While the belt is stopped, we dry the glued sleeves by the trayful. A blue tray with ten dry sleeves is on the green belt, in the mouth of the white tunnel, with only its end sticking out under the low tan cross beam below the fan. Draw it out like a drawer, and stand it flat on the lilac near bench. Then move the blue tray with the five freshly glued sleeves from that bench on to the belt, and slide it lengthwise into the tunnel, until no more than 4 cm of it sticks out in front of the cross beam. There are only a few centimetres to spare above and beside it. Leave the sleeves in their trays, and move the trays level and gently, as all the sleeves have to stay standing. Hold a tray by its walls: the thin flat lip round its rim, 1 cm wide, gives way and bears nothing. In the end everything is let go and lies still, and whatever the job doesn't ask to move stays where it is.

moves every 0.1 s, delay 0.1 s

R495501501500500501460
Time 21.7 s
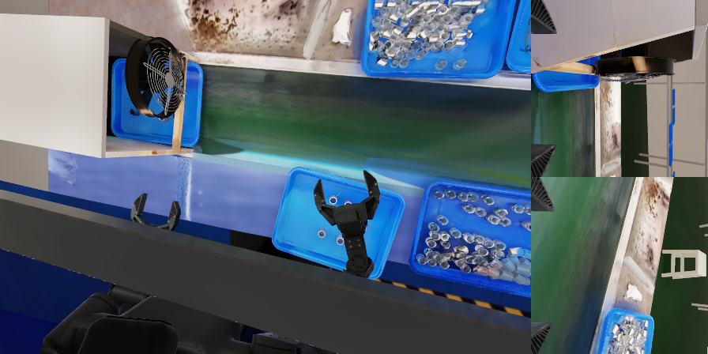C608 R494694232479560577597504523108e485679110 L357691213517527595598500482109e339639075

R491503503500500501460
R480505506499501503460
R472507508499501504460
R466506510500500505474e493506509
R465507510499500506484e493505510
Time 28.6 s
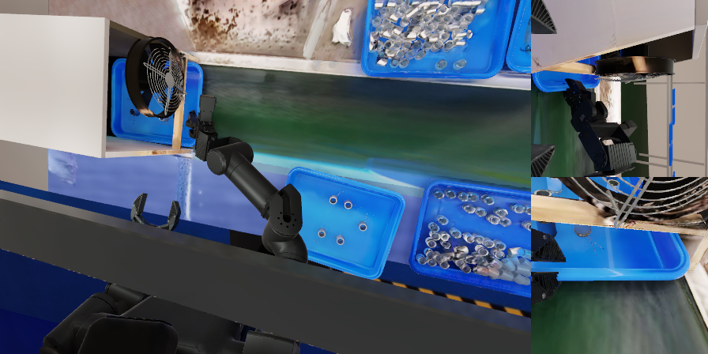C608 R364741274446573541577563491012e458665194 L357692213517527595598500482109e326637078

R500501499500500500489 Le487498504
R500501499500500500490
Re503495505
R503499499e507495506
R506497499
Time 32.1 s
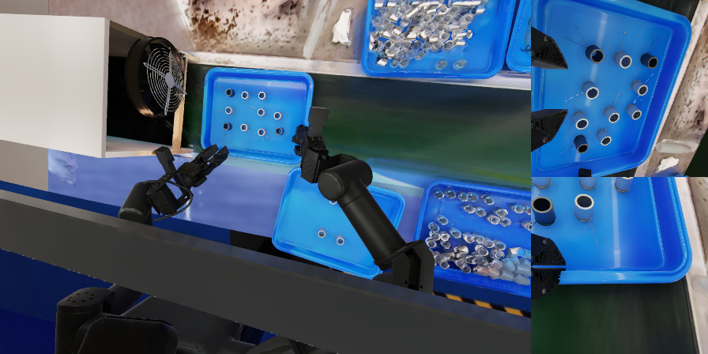C608 R464740259473589537594533489004e523649172 L399719246540574553590459490046e336686146

R536498500e512492487 L517505529496502503500e496493547
R536498500e511493487 L514507528496503505500
R535498500 L517506527495503503500
R536497500 L517505528495503503500
R536497501 L517505527496503503500e504485543
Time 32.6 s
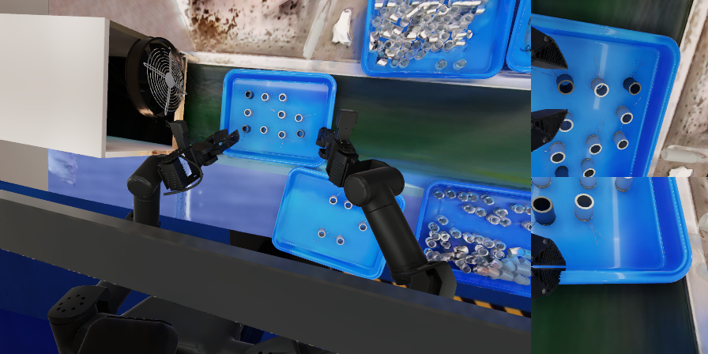C608 R482740257473589536594533489004e529644167 L407723258537581544592463490046e340683167

R536497501 L517504528496503503500e501481544
R533497500 L513506527496503504500
R530497501 L513504524496502503500
R521497501 L511501517497502502500
R516497502 L509501514498502501500e500483524
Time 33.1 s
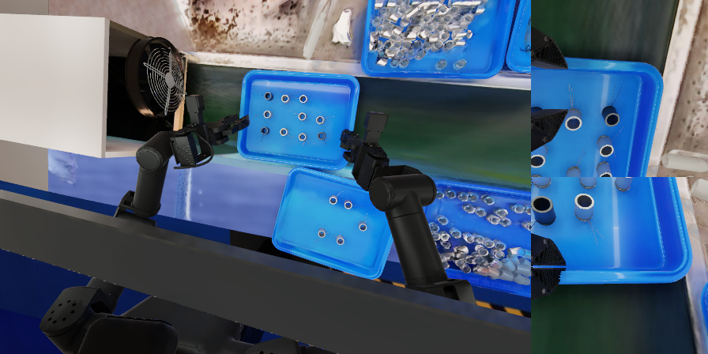C608 R499741255473589536594532489004e532639164 L414727270534587536594467489046e345676185

R514497502 L508501513498501501500e497483522
R513497502 L504502513499501503500
R511496503 L505500510
R508496503 L506499507499501500500
R505496503 L505499505e498489512
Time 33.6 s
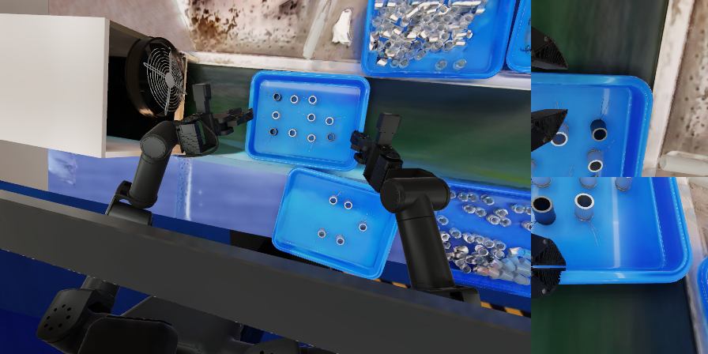C608 R505741254473589536594532489004e533638163 L417729275533589533595469489046e346670193

R504496503 L505499505499501500500e496488512
R504496503 L501501507
R505496503 L502500506500501501500
R505497503 L504499506
R503497504 L505498504
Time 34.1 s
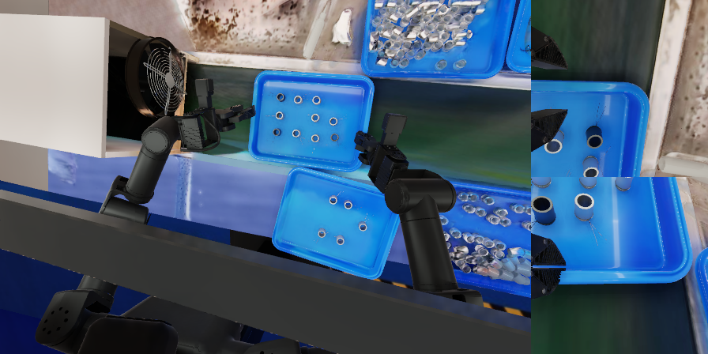C608 R508741254473589536594532489004e533637163 L418729277532589531595470489046e346666197

R500496504 L503498502e497493506
R499496504 L502498501e496494505
R498496503 L499498502
R498496503 L501498501
R498496503 L501498501
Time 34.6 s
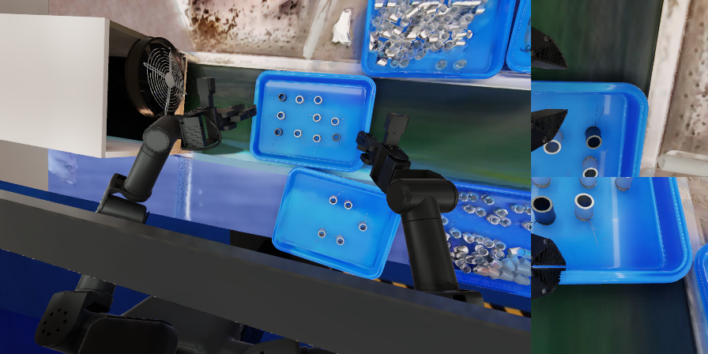C608 R509741254474589536594532489004e534637163 L419729277532589531595470489046e346664199

R498497503
R498497503
R498498502
R498499501
R499499501
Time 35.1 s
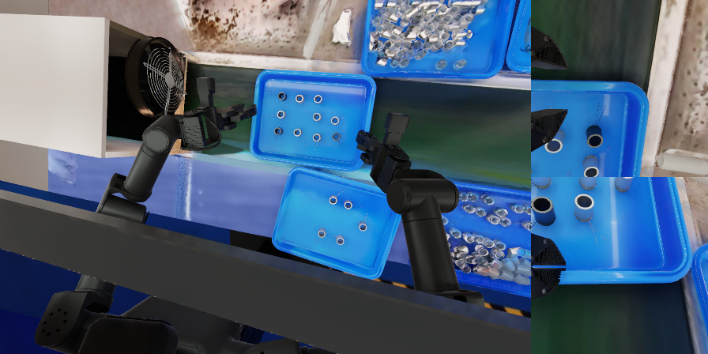C608 R509740254473589537594533489004e534637163 L420729277533589531595470488046e346664199

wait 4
L501503500
L502506500
L504515499
L507521498
L508523496499500500481e504498503
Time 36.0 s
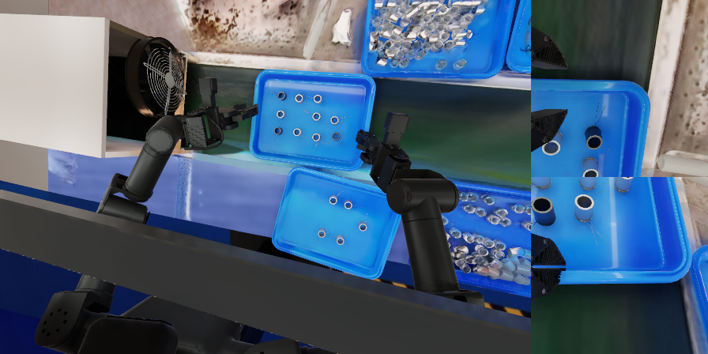C608 R509740254473589537594533489004e534637163 L421732278533589532594469488046e347664199

L508523496498500500481e504497503
L503517499499500501485
L502510500500500500494
L502505499500500500479
L501503499500500500480
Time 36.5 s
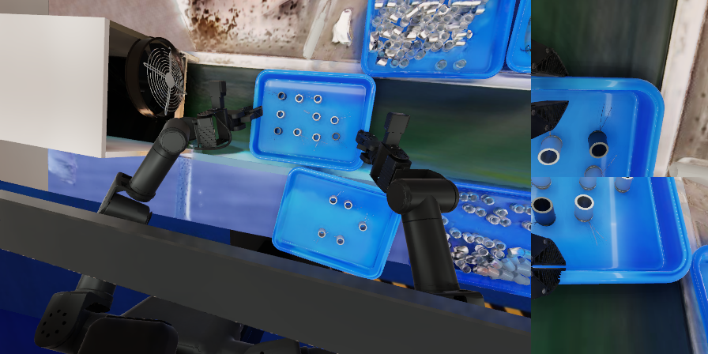C608 R509740254473589537594533489004e534637163 L423740277533589531594469489025e349664200

L501502499500500500486
L501502499e496496503
L500502499500500500495e496495504
L499501499
hold
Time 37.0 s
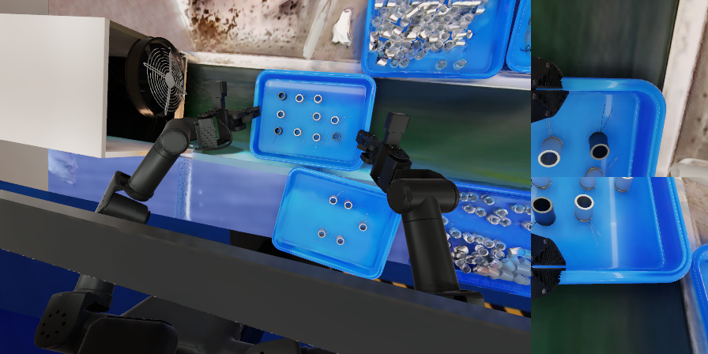C608 R509740254473589537594533489004e534637163 L423741277533589531594469488003e348663200

hold
R500497500 L501497500
R500494500 L501495499
R500484500 L501484500e493493505
R500476501 L501475501e490491506
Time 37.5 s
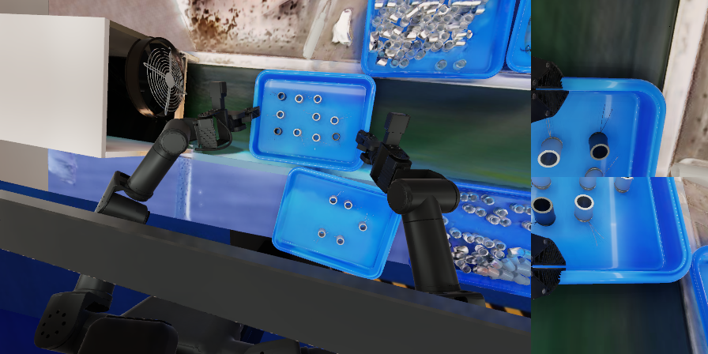C608 R509739254473589537594533489004e534636162 L423740276533589530594469489003e347663201

R501468503 L502467503
R501466502 L502464502
R501473501 L502471502
R501481502 L502479502
R501492500 L502490501
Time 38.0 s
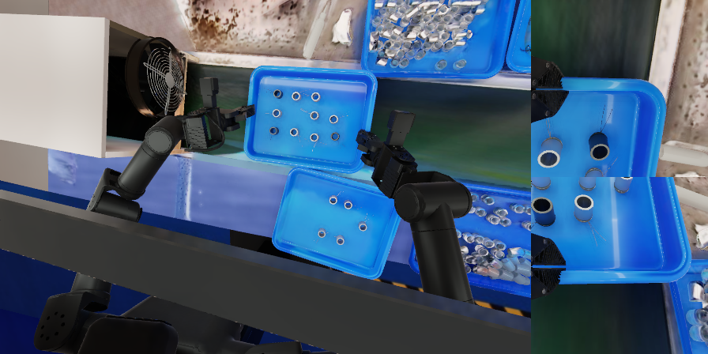C608 R509725254473589537594533489004e537630160 L423726276533589531594469489003e343660202

R500497500 L502495501
L501498500
L501498500
L502498500
L502498500
L501498500
L501498500
hold
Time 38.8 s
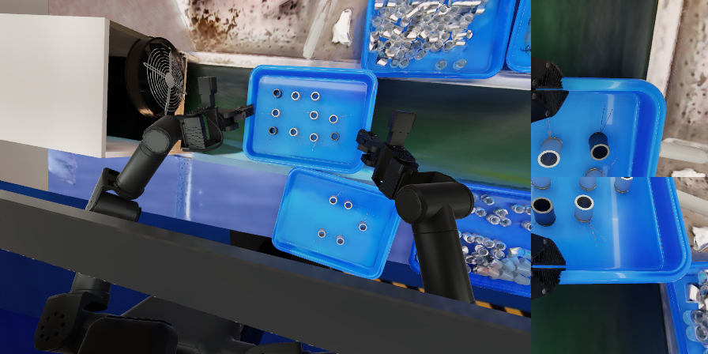C608 R509723255473589537594533489004e537628159 L423725276533589531594469489003e342660202

hold
R498501496 L498499496500500501498
R495501492 L495499492
R486501482 L487501482
R479502473 L480503473
R479503471 L480504471
R479502471 L480503471
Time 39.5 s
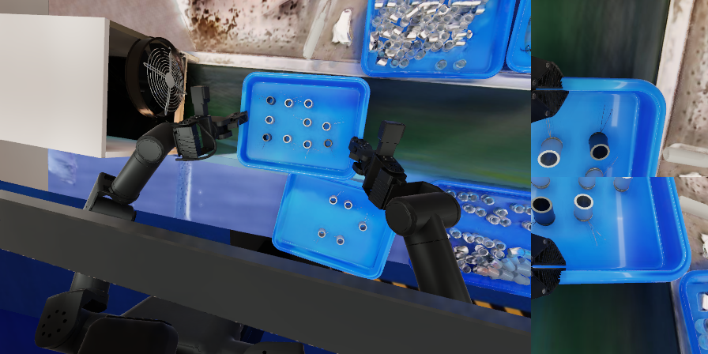C608 R503723248473589538594533489004e539625155 L417724270532589531595470489003e335663197

R478501470 L479502470
R477502469 L479503469
R478502469 L479503468
R477502469 L478502468
R477502469 L478502469
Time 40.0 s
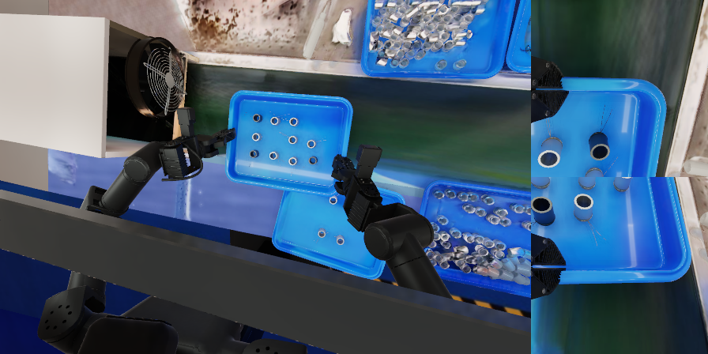C608 R491723235473589538594533489004e540618149 L405724256532589532595470489003e321666186

R478502469 L479503469499499500498
R478502469500499501497 L479502468
R477502469 L478502469
R477502469 L478502469
R476501469 L478502469
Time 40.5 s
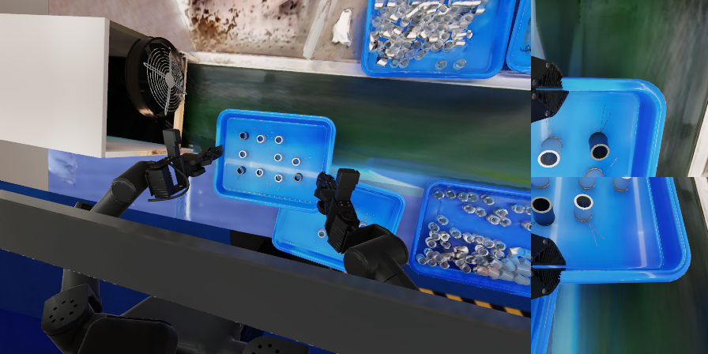C608 R480723221473588538594534489004e541614146 L394724242532589531595470490003e307664174

R477501469 L478502469
R477501469 L478502469
R476502468 L478502469
R477502468 L478502469e479482471
R476502468 L478502469e480478471
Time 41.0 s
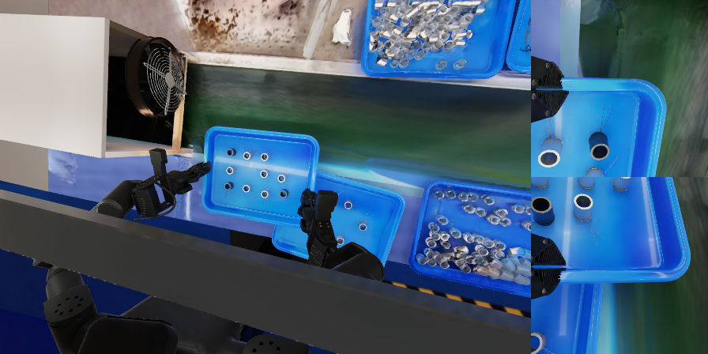C608 R468723208473588538594533489004e541614144 L382724228532589532595470490003e294656162

R476502468 L477502468
R476502468 L478502469
R475502468 L477502469
R474501468 L476502468
R474501469 L476502469
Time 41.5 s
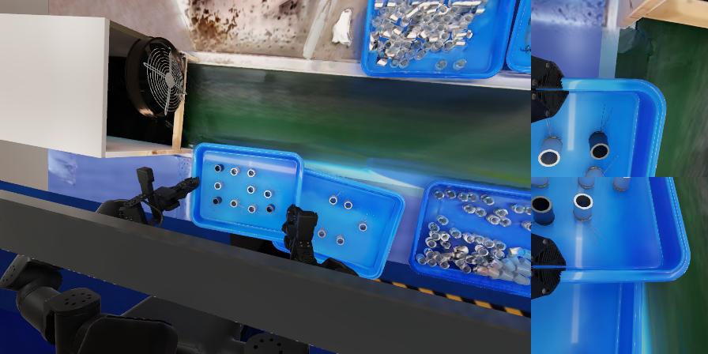C608 R457723194473588539594533490004e540622144 L370723215532589532595469490003e284638152

R472501471 L474503471
R470502473498499501497 L472503473
R466501478 L468503478
R464500482e486544490 L466503482
R462500489e481547489 L464502489
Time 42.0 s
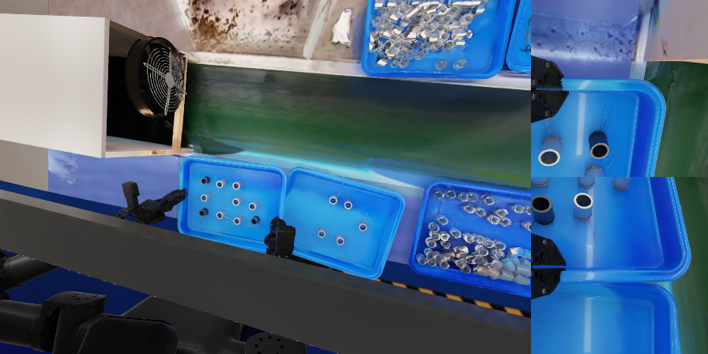C608 R443724184473589537594532490004e536637143 L356724205533589532594469490004e279610155

R461500494 L463502494
R461502500 L463504499
R462503503 L463506502e506480508
R468511504 L469514503e502496506
R473519503 L475521501
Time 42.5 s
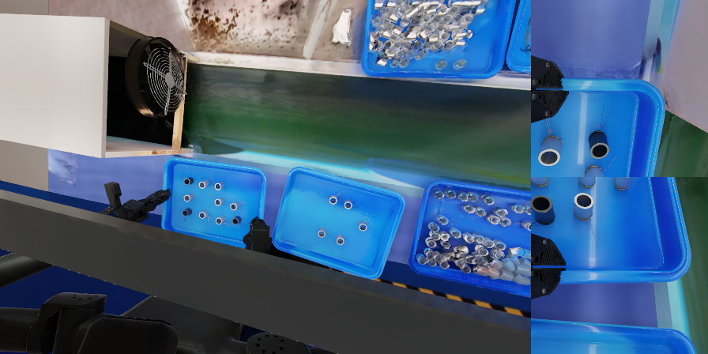C608 R426726183473589537594533489003e525659141 L339725204533589531595469490004e282596159

R484524502 L485526499
R491525501 L492527499
R496519500e495506491 L497522499
R497513499e497504491 L499515498
R498506500501499501540 L499508498500500500540
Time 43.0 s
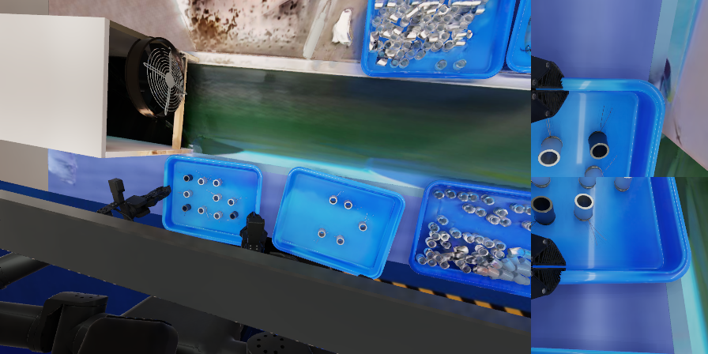C608 R420736184473589537594533490004e519666140 L334736205532589531595470490004e280604157

R498502500501499501540 L499505498500500500540
R500501499500500500535 L499503498500500501535
R501502498500500499516 L497503498499500501517
R504494497500500499506 L495494498499500501506
R507486497 L493486499
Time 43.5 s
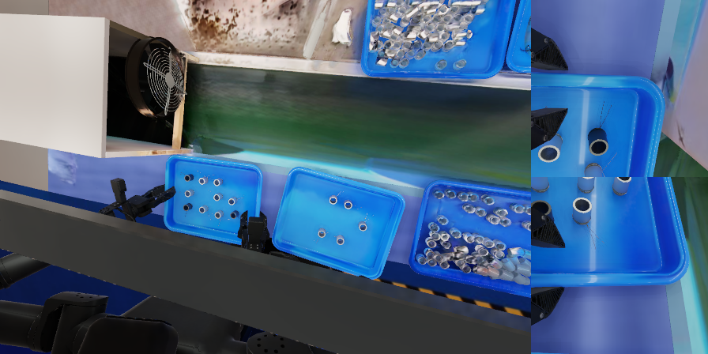C608 R420736184471588538593535490044e519665139 L335737205533589531594469491044e280605157

R515478497 L499478499499502501500
R523474497 L506474498498503500500
R531481497500502499500 L518481498498504500500
R535491497 L526491498497505500500
R537498495499502499500 L533497498497505498500
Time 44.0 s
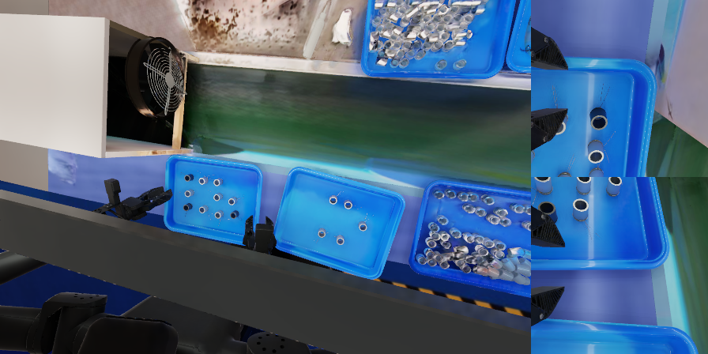C608 R429726183472588538593535488045e528655139 L339727204534590527594468489045e282597160

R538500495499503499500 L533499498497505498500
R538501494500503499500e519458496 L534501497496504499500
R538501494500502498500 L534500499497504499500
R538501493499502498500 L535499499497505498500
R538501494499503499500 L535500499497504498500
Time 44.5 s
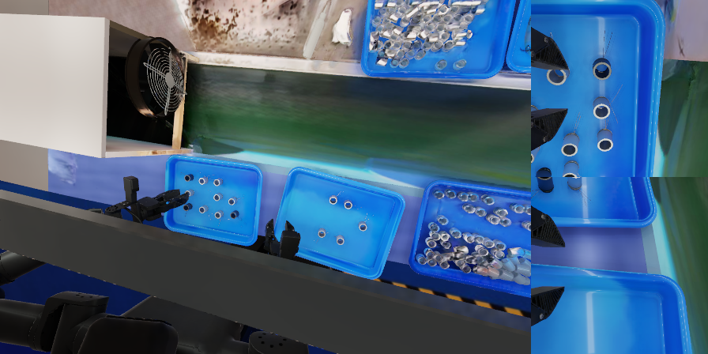C608 R447725181474588540592535484045e538634138 L357726202539590518592464483045e280612157

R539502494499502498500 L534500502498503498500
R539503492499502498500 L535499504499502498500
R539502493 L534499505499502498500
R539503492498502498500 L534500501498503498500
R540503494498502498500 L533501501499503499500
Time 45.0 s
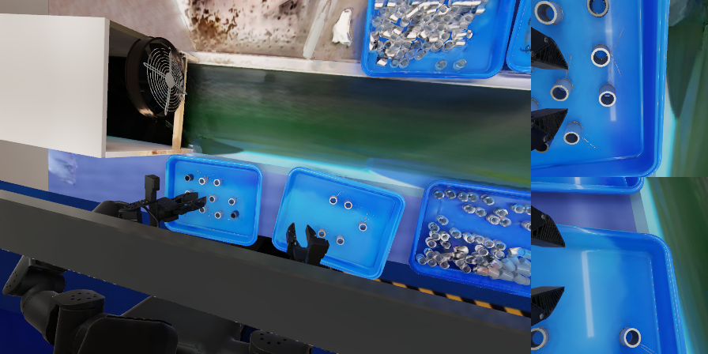C608 R465725179475588541591535480045e541613142 L376725200543590511589460480045e286645148

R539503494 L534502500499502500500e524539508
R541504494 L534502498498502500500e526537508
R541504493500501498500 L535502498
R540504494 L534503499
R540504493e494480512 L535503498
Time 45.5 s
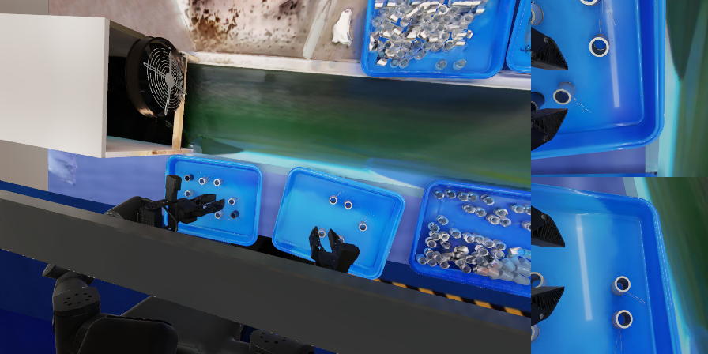C608 R483726177476588542591535478045e540598147 L394725198544590507588458478045e298663151

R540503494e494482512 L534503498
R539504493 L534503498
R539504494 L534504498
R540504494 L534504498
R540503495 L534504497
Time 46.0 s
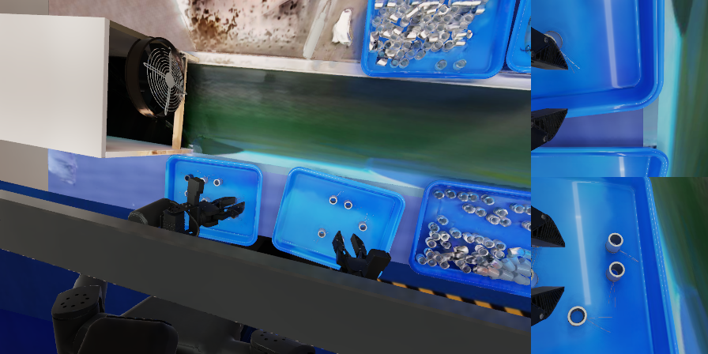C608 R501727175477588541591535477045e537590150 L412725197544589507588458478045e312675155

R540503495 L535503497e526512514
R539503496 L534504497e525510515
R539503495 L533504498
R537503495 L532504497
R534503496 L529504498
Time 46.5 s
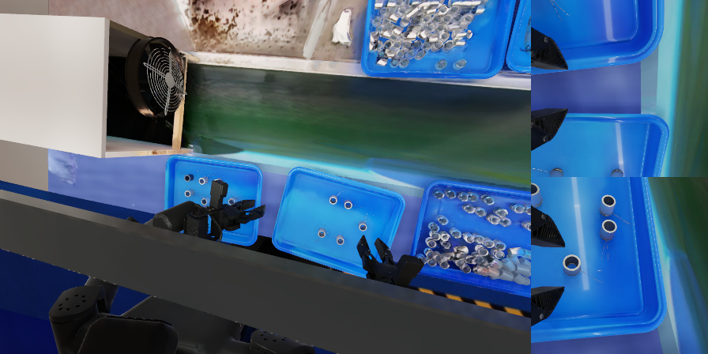C608 R519728172477588541591535477045e537588151 L430725195544589507588458478045e326681160

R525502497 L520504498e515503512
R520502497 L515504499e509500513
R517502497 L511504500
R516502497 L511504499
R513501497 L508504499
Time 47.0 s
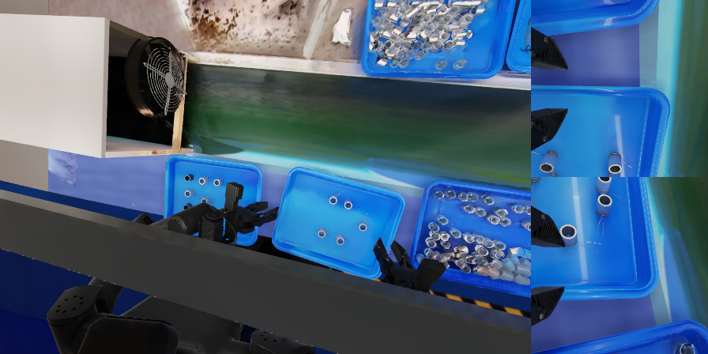C608 R530729171477588541591534477045e537588150 L440725194545589507588458478045e334683164

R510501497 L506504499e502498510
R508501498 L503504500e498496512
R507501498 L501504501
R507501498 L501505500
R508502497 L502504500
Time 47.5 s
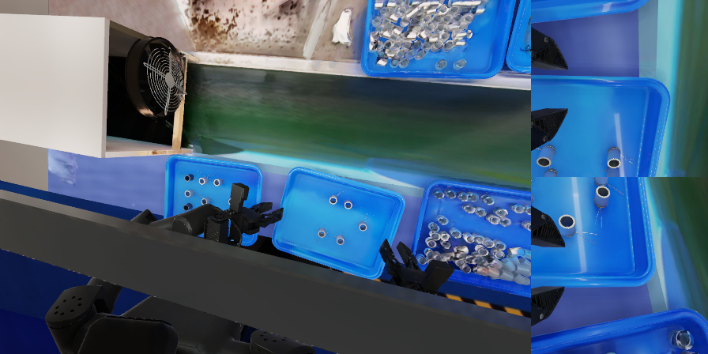C608 R534729171478588541591534477045e537588150 L443726194545589507588458478045e336682167

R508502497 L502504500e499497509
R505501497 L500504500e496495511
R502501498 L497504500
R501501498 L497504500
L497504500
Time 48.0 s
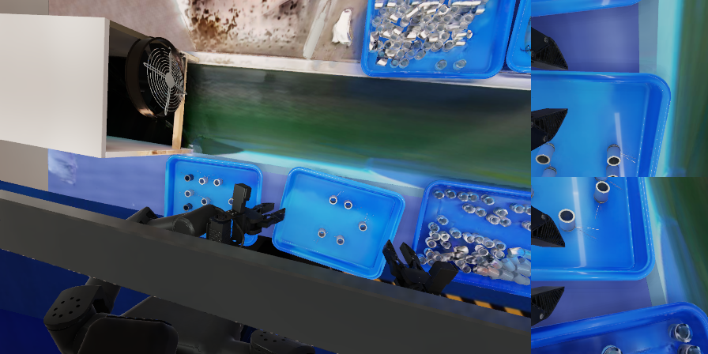C608 R536729170478588541591534477045e537588150 L445726193545589507588458478045e336681170

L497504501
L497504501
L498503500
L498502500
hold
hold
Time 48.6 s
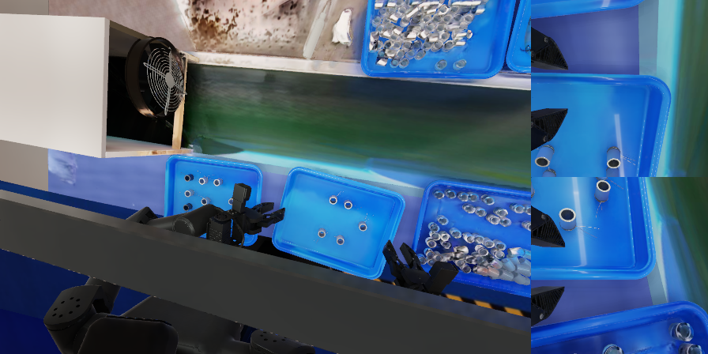C608 R536729170478588541591534477045e537589150 L444726193544590507588459478045e336681170

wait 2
R499503500 L501504499500501501500
R498507500 L502507499
R495515501 L505514498500501502500
R492520501 L507519498501500503500
R491522501499500500481 L508521497501500502482e507499506
R492521501499500500481 L508520496500500501482e505499507
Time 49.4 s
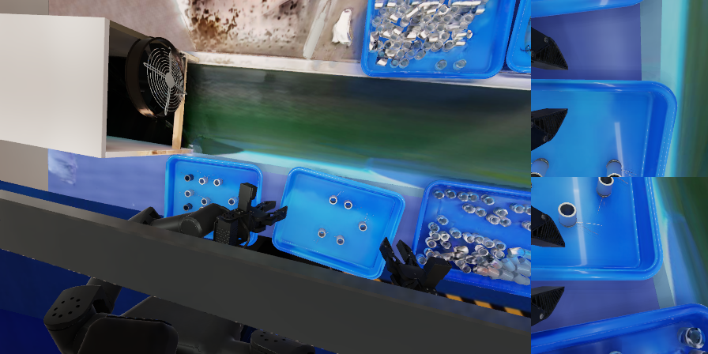C608 R534736170478589541592533477043e539594148 L445733193540591508590462478043e338682170

R495514502500500500486 L504515499500501501486
R496509500500500500495 L504508499500500500495
R499505500500500500479 L503503500500500500479
R499502499500500500480 L503500499500500500480
R500501499500500500486 L503499499500500499486
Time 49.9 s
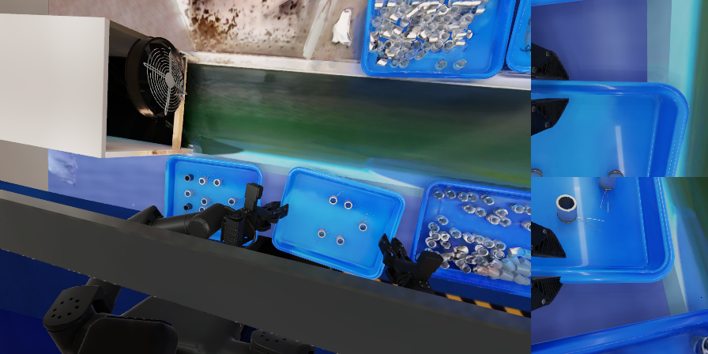C608 R532741171478589540592533477015e540599147 L447739192539592508590464478016e339682171

L502499499e498497507
R500501499500500500495 L501500500500500500494e498496508
L500499501500501500495
hold
R501500499
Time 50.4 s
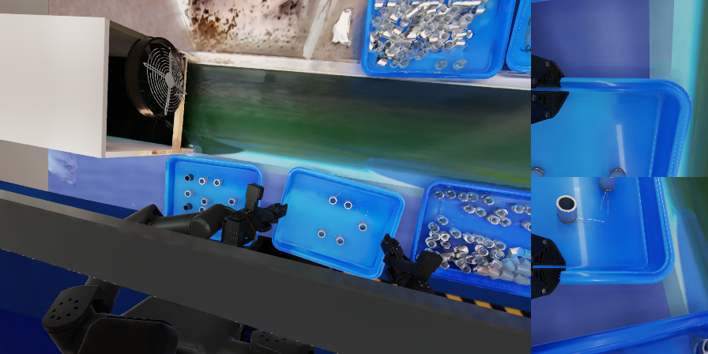C608 R531741171478589541591534478003e540599147 L447739192539592508590463477005e339681173

R501496499 L501495501
R501491499 L501492501
R501481500 L501483501
R501473500500500499498 L500476502500500498496e495494510
R502475501 L501479502e494494511
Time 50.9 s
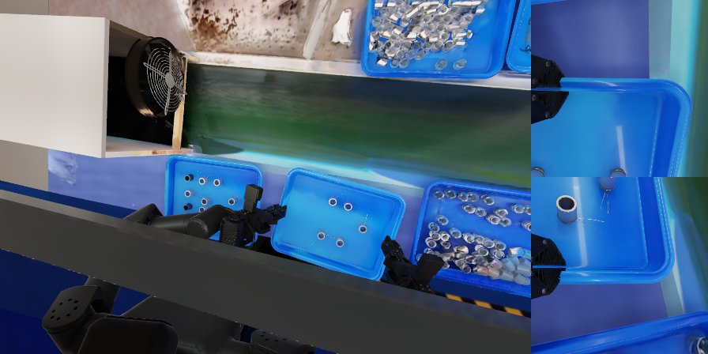C608 R532736170478589540592533477003e539595148 L447735191540592507590463477005e339681174

R501481501500500498498 L500484502
R500490500 L500492501
R500496500 L500497502
L500499502
hold
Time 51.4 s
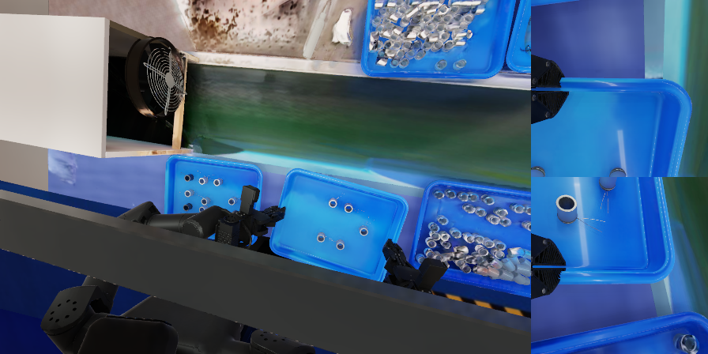C608 R532730171480589540592531477003e537589150 L447729192541591507589462477005e338679176

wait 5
R500500505 L499500505
R500500510 L499500509
R501500523 L499500520501499500496
R501500532500499500498 L500500527501498500496
R502499539 L500499533
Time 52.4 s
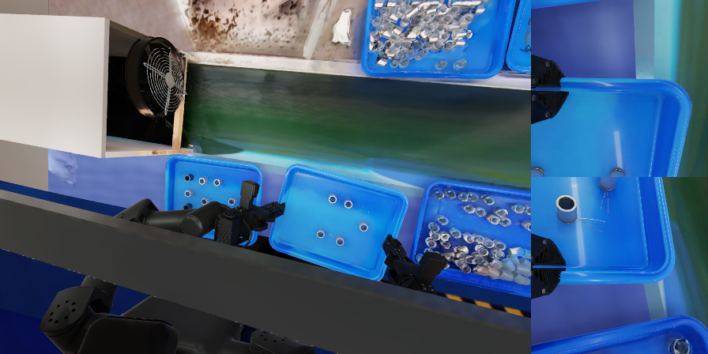C608 R532730176479590539592532477003e537588151 L447730197541591507590462478005e338678179

R502499539501498500498 L500499534500498500496e501488522
R501498540 L499499535e501487522
R501498541501498500498 L499499535501498500496
R501499541 L499500534
R501500540501498500498 L499500534
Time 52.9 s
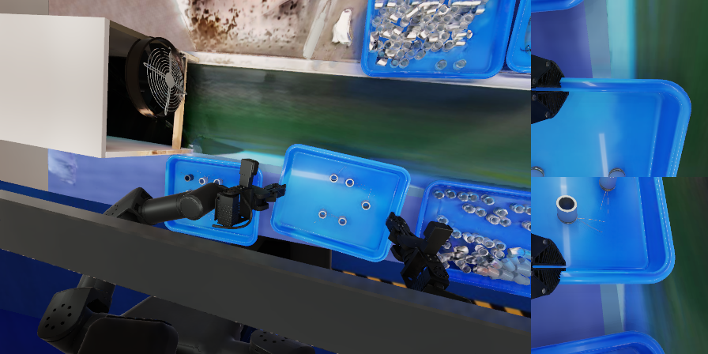C608 R533730194478590538593532480003e536588153 L448730212541591508590461480005e340673188

R500499540 L499499534501498500496
R501499540501499500498 L499499534
R500500539501499500498 L499500534500498500496
R500500539501498500498 L498500534
R499500539 L497500534500498500496
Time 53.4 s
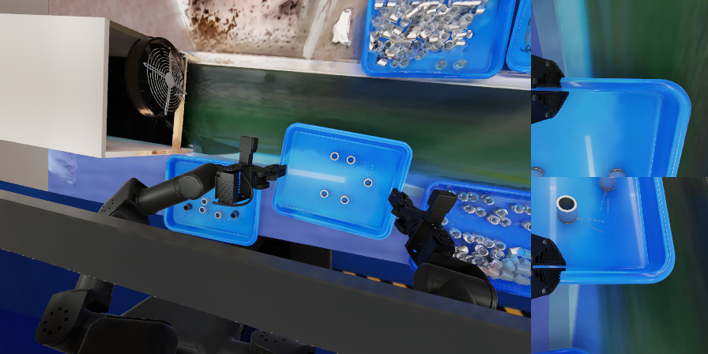C608 R534730212477590538593532482003e538593154 L448730229541591510591461483005e344668195

R498499540 L497499534
R497500539501499500498 L496500533
R496500539 L494500534501498500496
R492501537501499500498e507547486 L492500533
R496500524e505537486 L495500520e503487512
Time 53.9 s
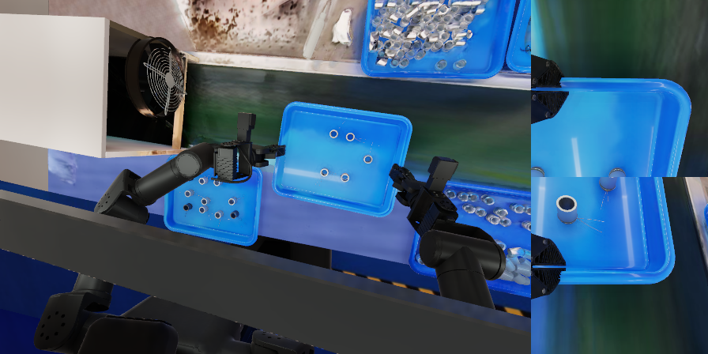C608 R533730231477590537594531485003e539604155 L447730245541591511591461485005e348662201

R499498521 L494499521500499500496e504486512
R497500516 L496500514
R492504522500499500498 L491502520
R490506527 L489505524499499501496
R489510530 L487509528
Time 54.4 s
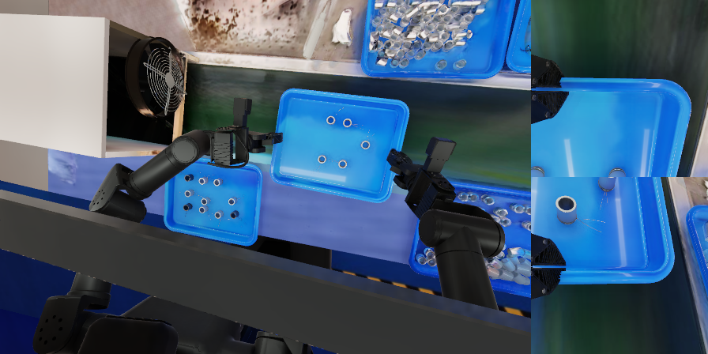C608 R531731242476589538594532485003e538609161 L445730255541591511591461486005e350657205

R490516526500498499498 L488514524
R493522515 L491520514
R496525508 L494523508
R499521500 L497519502
R501515498 L499514500
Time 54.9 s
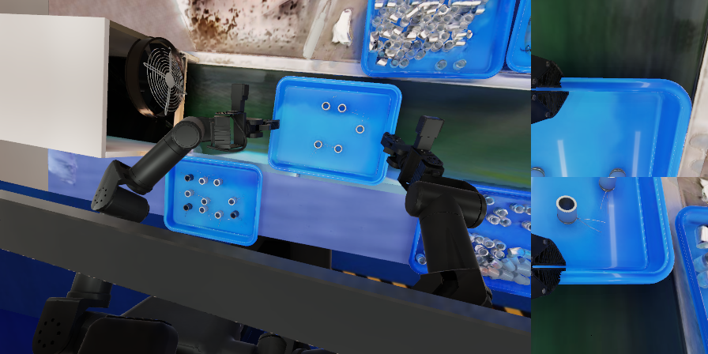C608 R527738252476589538594531488003e531611178 L441738264540591512591461487005e356653208

R501507499 L500507499500500500540
R501504499 L499503499500499500540
L499502498500500500534
R499499502 L500503496499501500515e497497502
R498499502 L498495495500501501505e492496503
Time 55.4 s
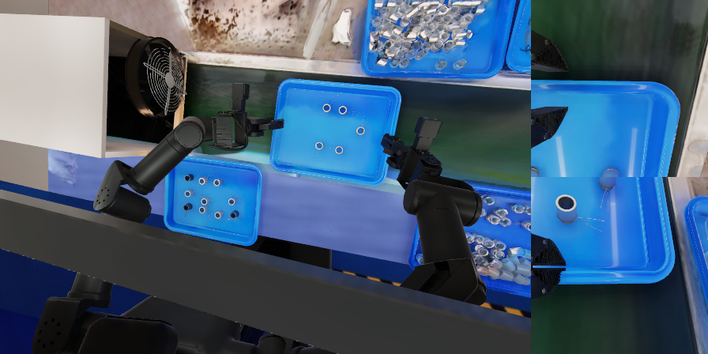C608 R528742251476590537594530487003e530613180 L441740265540591512591461487043e357653208

R498499502 L494486498
R499499502 L498480497501500503500
R499499502 L501481496502499504500
R499499501 L503484495502500503500
L501489495501500503500
